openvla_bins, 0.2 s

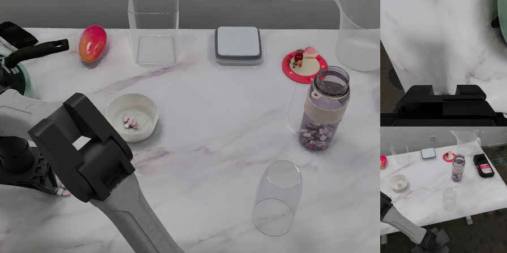R -280 126 1073, 1 63 78, 7 -78 62, 13. Camera 941, 0 -62 -79

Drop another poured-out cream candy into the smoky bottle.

128 90 99 139 122 143 0
